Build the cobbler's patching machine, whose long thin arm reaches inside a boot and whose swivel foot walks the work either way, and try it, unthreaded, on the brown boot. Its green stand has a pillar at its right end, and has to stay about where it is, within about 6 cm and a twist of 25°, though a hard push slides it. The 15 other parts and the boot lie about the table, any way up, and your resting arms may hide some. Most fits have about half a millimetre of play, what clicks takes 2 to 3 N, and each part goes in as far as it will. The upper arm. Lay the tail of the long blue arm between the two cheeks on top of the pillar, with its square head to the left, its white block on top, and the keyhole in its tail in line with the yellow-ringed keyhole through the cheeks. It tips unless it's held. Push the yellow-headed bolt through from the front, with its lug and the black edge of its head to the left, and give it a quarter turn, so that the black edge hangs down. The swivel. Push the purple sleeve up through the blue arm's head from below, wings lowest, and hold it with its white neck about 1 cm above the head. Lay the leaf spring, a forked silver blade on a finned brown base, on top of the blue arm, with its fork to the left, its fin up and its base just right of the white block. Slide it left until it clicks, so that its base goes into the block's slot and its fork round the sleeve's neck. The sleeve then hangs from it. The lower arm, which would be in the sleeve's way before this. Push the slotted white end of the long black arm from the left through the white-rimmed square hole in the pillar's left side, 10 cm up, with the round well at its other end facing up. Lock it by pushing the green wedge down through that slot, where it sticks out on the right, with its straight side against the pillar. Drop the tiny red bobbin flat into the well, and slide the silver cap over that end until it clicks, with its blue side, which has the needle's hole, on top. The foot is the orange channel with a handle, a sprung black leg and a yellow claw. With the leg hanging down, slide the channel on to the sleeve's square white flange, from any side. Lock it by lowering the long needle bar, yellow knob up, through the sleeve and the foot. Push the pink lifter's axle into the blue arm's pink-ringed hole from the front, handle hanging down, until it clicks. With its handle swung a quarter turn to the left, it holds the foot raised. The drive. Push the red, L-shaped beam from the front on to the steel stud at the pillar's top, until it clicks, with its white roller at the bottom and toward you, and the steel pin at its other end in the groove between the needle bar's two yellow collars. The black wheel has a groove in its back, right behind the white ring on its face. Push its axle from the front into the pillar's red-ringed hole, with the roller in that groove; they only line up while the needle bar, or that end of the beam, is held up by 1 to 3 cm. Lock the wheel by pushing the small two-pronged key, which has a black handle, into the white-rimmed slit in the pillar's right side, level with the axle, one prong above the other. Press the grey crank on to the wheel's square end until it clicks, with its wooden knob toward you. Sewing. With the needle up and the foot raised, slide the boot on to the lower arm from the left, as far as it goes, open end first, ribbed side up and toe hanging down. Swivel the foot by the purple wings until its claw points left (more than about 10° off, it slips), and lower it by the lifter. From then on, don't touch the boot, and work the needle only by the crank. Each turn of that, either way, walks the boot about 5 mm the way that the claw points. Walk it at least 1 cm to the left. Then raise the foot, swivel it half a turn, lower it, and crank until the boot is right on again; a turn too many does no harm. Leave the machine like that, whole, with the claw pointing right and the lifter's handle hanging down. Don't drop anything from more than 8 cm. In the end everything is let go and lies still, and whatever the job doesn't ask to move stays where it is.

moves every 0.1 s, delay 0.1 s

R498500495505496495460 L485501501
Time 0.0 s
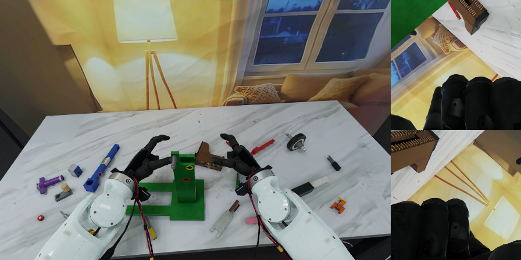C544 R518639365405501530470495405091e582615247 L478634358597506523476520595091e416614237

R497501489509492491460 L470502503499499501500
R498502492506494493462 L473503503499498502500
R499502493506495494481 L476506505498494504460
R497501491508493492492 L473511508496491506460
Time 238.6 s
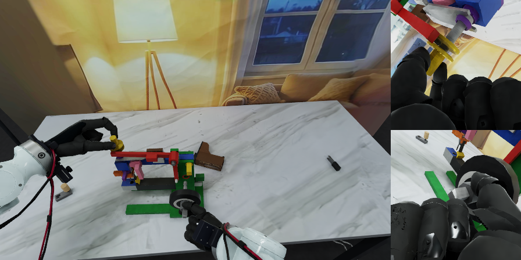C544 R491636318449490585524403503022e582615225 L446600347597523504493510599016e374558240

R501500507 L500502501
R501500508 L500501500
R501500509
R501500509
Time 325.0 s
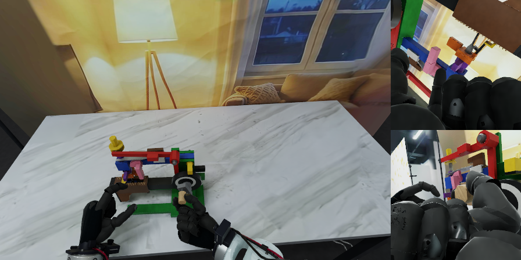C544 R492628321473454584590457505015e578616222 L452636325585497553451462578045e416610209

R527515500
R519524499
R513529499
R501530499
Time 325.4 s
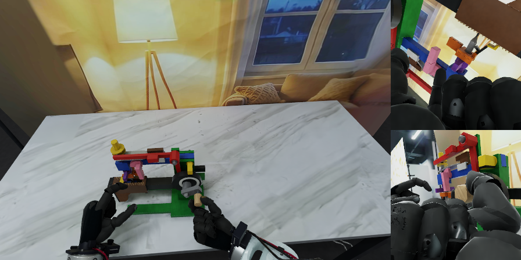C544 R500635321473454584590457505015e581615222 L452636325585497553451462578045e416610209

R492530500
R481526499
R474520499
R470508498
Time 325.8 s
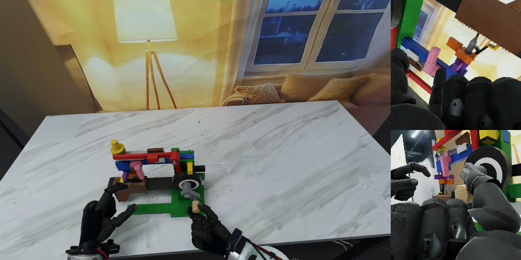C544 R496643322473454584590456504015e578616224 L452636325585497553451462578045e416610209

R470500498
R479496498
R481487498
R480480498
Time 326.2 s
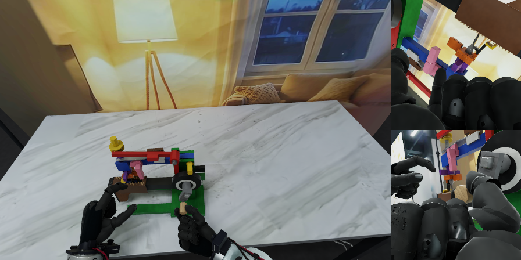C544 R488644321473455585589456505015e573618225 L452636325585497553451462578045e416610209

R484476498
R492478499
R498487499
R500494499
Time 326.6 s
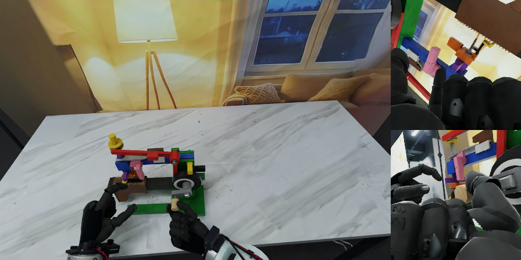C544 R483637321473455585590456505015e571618224 L452636325585497553451462578045e416610209

hold
hold
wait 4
L500500500499502507500
L501501500497504514500
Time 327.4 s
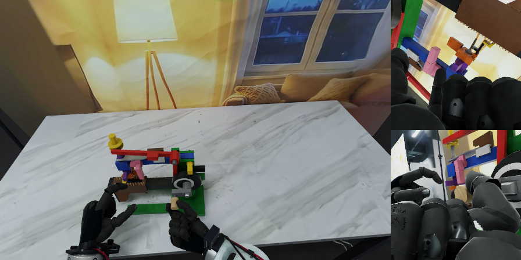C544 R483636321473454585590456505015e571618224 L452636325586501552453461579045e414609208

L501500499497505518500
L502500498497506518500
L502500498496506518500
L502500499496505518500
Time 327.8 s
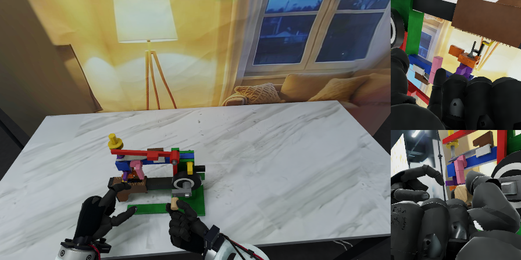C544 R483636321473454585590456505015e571618224 L452637325586523545467457584045e408605207

L502499499497505518500
L502499499497505518500
L502499499497505518500
L502499498497506518500
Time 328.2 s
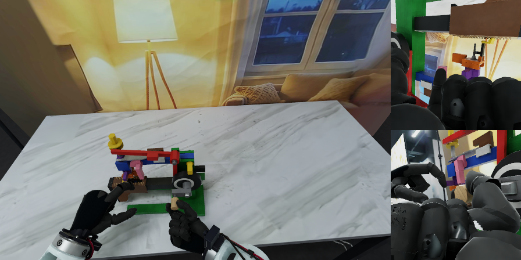C544 R483636321473454585590456505015e571618223 L453638325580547537485456589045e400600208

L506500500497504518500
L509501502497503518500
L516500504497501515500
L519500506498498513500
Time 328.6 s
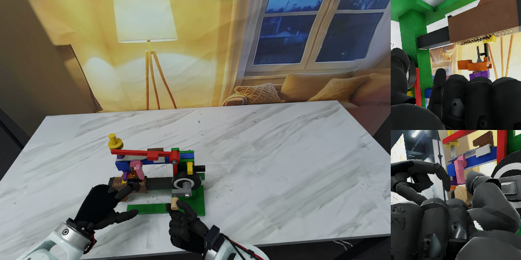C544 R483636321473454585590456505015e571618223 L455640326564571529501461592045e395596210

L519499505498498510500
L515498503499499505500
L511498504500499503500
L510500503499499504500
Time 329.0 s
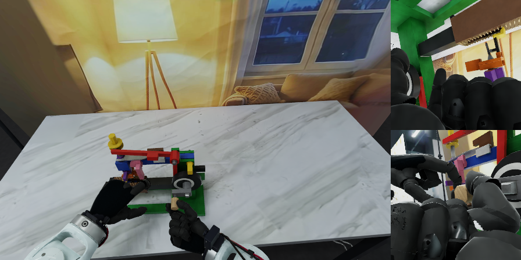C544 R483636321473454585590456505015e571618223 L460640327556578529502464593045e396598212

L510499503499499504500
L510498503500499503500
L509499503500498503500
L509500503499498503500
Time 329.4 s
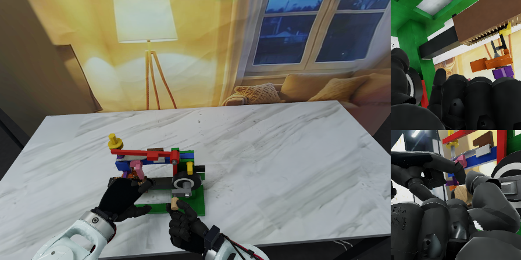C544 R483636321473454585590456505015e571618223 L463640328551581529502465594045e398600214

L508499502
L505498502
L502499501
hold
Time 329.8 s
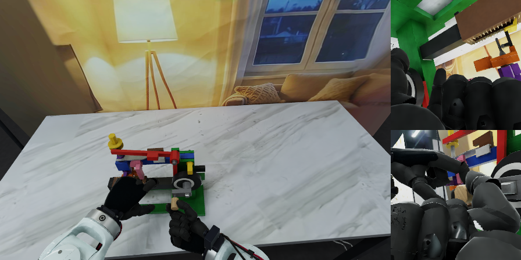C544 R483636321473454585590456505015e571618223 L465641329549582529502466594045e399601215

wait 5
L495489505
L490478510
L487475512502501505500
L488480509502501509500
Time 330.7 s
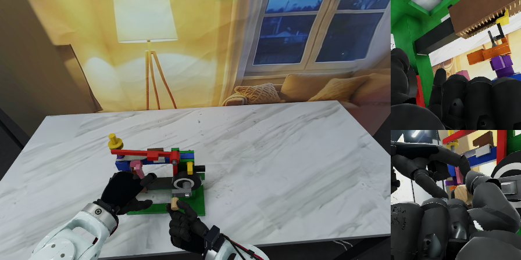C544 R483636321473454585590456505015e572618223 L463636331548583528502467594045e397600216

L490489505502502514500
L491495503502503518500
L493498501502504519500
L494497500502504518500
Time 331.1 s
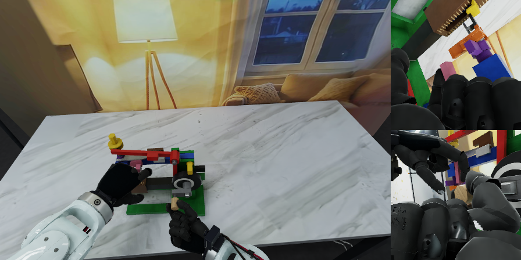C544 R483636321473454585590456505015e572618223 L458633333529591528512467594045e393597220

L494497500502503518500
L494497500502503519500
L494496500502503519500
L494495500502503519500
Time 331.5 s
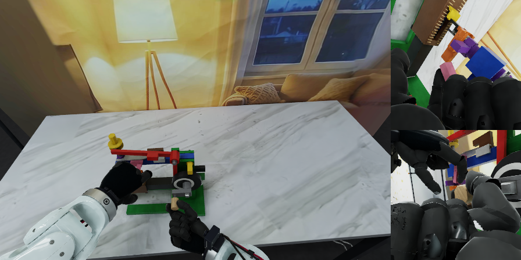C544 R483636321473454585590456505015e572618223 L454632333501596529525472593045e390595226

L495495500502504518500
L495494501502504518500
L494494501502503519500
L495493501502503519500e505505509
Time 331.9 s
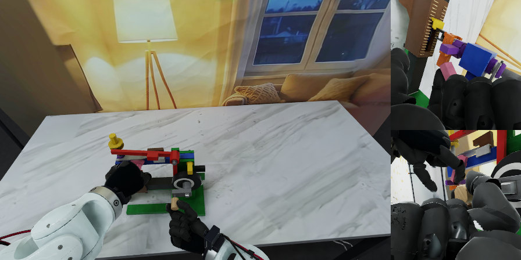C544 R483636321473454585590456505015e572618223 L451631333479593530535478591045e390595230

L496493500502503518500
L497493500502503518500
L497492500502503518500
L498492501502503518500
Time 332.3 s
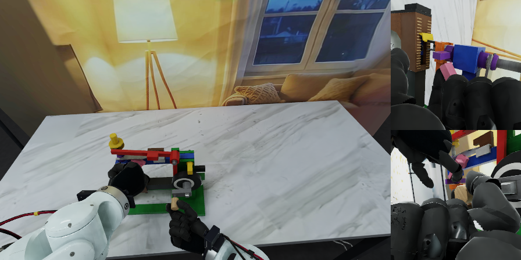C544 R483636321473454585590456505015e572618223 L448629333456583533543487589045e391597234

L498492501502503518500
L498492501502503518500
L498491501502503519500
L499491501502502519500
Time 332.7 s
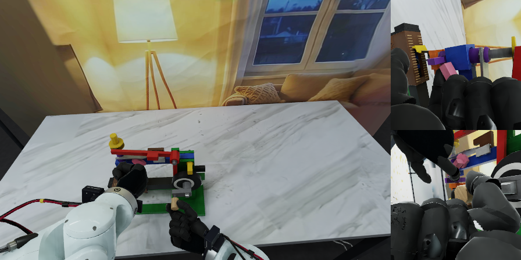C544 R483636321473454585590456505015e572618223 L446625333434565536549501587045e394599239

L500491501502502518500e510508508
L500491500502503518500
L500491500501503518500
L501491500501503519500
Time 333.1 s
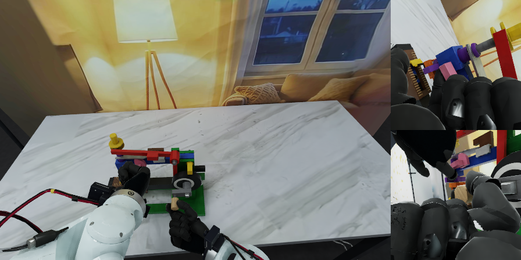C544 R483636321473454585590456505015e572618223 L446622333420545540550513586045e396601242

L501495501501502511500
L502499500
hold
hold
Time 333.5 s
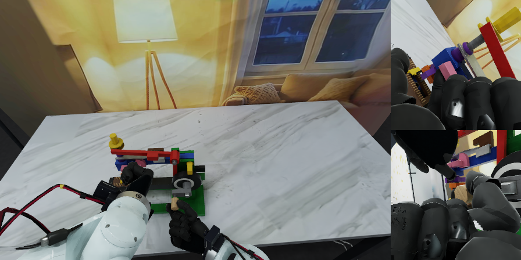C544 R483636321473454585590456505015e572618223 L446621333417537541550517585045e398602244

L509509499
L518518497
L520522495500501494500
L516518496502502488500
L507512496502503484500
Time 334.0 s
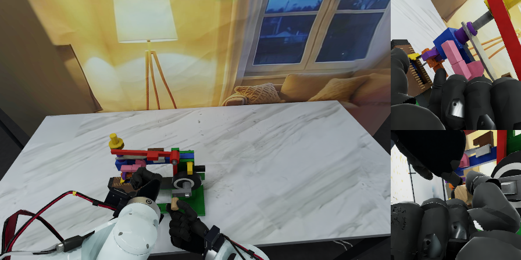C544 R483636321473454585590456505015e572618223 L453627333421543543552510585045e399603244

L500508496502503483500
L496503497503503483500
L497503497503503482500
L497503496502503482500
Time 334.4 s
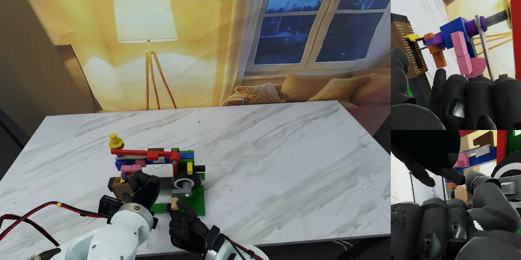C544 R483636321473454585590456505015e572618223 L454629332437559550556491582045e393598239

L496504496502503483500
L496504497503503483500
L496504497503503483500
L496505497502503483500
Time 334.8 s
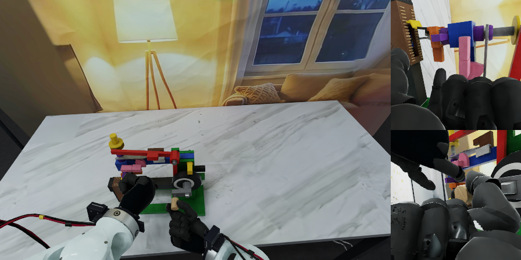C544 R483636321473454585590456505015e572618223 L454629331457570556555471578045e387591234

L496505497502503483500
L496505497503503483500e493490486
L496506497503503483500e495492486
L495507497502502482500
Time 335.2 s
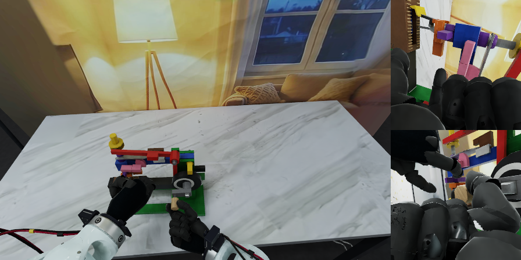C544 R483636321473454585590456505015e572618223 L454630330477575562550455574045e384587230

L495506497502502482500
L496505497503503483500
L496506498503503483500
L496506498503503483500
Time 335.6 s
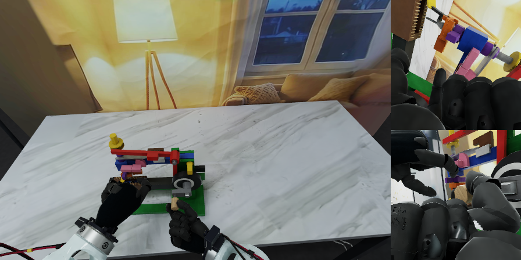C544 R483636321473454585590456505015e572618223 L454631329500575566539439569045e383585227

L496505498503503483500
L497505498503502483500e509513486
L497505499503502482500e513518483
L497506498502502481500
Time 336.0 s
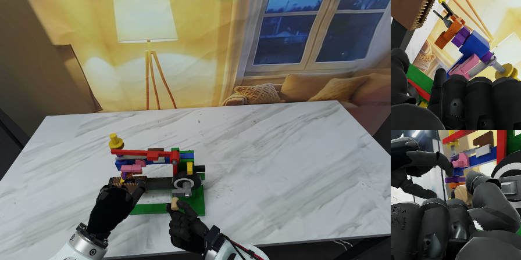C544 R483636321473454585590456505015e572618223 L454632328526566570522425562045e386589223

L496506498502502482500
L497506498503503483500
L498506499503503483500
L497506499503502482500e522522490
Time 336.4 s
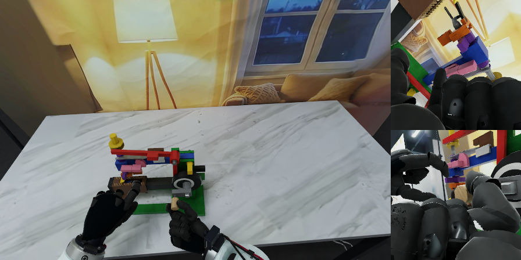C544 R483636321473454585590456505015e572618223 L454634327545553572505418558045e392596220

L497505500503502481500e524522491
L496505499502502481500
L497505500503502482500
L498503501502500490500
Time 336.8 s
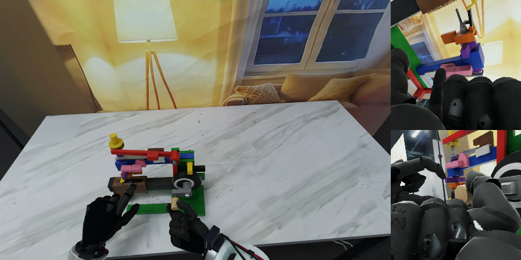C544 R483636321473454585590456505015e572618223 L454635326560535572485417553045e399603218

L498502502
L498499501
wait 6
L495502513
L491504525
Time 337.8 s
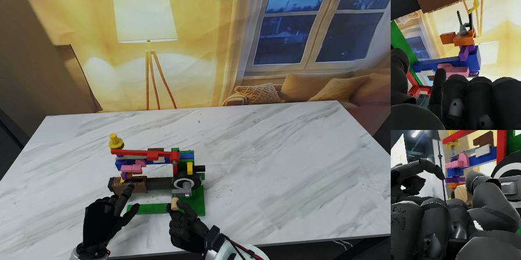C544 R483636321473454585590456505015e572618223 L453636327561533572482417553045e402605219

L487502524496503498500
L486500516492505497500
L483498506489507496500
L482496499486509494500
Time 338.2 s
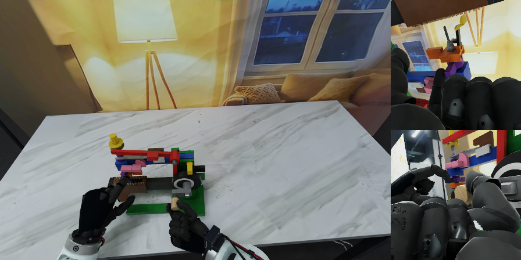C544 R483636321473454585590456505015e572618223 L447637334567537564482424563045e398602223

L482496499484510494500
L483496502484510494500
L485496506485509494500e485484504
L486496509485509494500e489487506
